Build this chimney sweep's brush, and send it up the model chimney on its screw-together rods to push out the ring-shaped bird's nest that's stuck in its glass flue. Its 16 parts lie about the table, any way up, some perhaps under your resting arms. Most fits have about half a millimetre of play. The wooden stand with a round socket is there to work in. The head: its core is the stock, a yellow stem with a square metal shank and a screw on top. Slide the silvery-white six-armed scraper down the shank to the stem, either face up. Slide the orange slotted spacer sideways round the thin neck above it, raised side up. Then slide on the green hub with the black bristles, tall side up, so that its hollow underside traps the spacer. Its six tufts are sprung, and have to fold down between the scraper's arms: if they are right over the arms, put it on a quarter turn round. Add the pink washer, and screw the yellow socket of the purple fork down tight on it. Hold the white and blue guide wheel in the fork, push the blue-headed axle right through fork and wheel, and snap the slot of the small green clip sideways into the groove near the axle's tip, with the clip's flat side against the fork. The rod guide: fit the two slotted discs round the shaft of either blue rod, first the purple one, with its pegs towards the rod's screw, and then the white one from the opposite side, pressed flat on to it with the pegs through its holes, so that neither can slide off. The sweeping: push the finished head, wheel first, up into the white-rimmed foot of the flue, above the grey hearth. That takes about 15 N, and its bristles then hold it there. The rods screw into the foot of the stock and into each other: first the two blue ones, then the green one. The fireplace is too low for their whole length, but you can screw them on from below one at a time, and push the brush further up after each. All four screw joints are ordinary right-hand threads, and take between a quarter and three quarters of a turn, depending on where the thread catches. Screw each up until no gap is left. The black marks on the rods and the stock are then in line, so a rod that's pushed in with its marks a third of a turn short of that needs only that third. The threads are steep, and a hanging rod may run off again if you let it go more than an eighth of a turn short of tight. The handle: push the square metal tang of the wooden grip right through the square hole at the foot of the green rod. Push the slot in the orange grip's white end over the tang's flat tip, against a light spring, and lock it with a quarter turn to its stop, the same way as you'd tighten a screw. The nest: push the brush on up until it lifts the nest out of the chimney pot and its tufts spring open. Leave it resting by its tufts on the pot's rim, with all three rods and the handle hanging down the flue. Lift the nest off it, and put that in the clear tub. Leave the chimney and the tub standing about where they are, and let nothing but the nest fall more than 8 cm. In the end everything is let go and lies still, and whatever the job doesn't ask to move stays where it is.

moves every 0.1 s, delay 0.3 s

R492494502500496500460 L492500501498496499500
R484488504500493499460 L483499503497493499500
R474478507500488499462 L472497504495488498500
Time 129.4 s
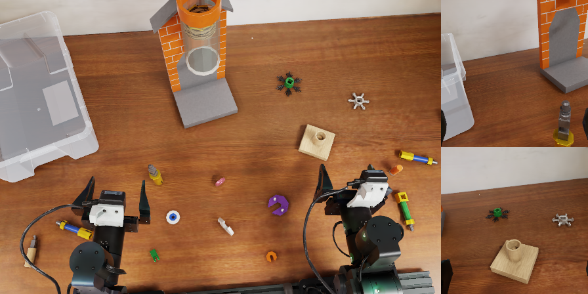C569 R567686311497520598600507501100 L447684302502512599599513496099

R468465509502486499479 L466490505497485497500
R473461509504488499490 L473481504500488497500
R470463510505487499500 L473476504502488497500
R466464512505486499500 L469475504501487496500
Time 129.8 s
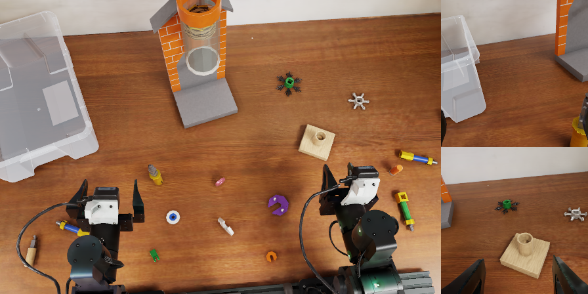C569 R562687313490525596599506509045 L441689303492521597599512506099

R466465511504486499500 L470477504501487496500
R465466511504486499500 L470477504502488496500
R462465512505486500500 L469478504502487497500
R462466512505486500500 L469478504502488497500
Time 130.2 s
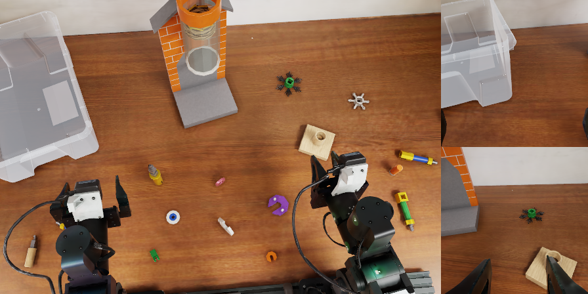C569 R552680316477525594597506522040 L431689303477528593597510520099

R461469511505486500500 L468478503502488497500
R459469511505486500500 L465479502503487497500
R457469511505486500500 L466479502503487497500
R455472510506486501500 L468480502503488497500
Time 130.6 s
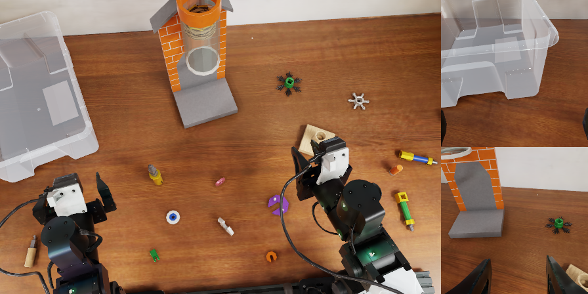C569 R541675319464527589593505536040 L420689303465534587593508535099

R454474510506486501500 L468480501503489497500
R453476509505486501500 L467479500504489498500
R466477507505490501500 L477478502505493499500
R465479505505490501500 L481479503505494500500
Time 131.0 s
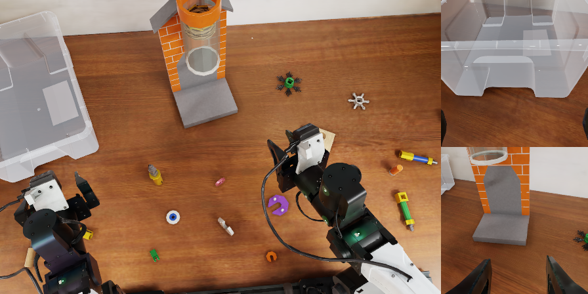C569 R527673322452528583587504549040 L410690301454539579587505549099

R460480504505489501500 L480480503505494500500
R453481505505487501500 L476479502505493500500
R465482504505490502500 L481478503505495500500
R464484503505490502500 L484478504505496501500
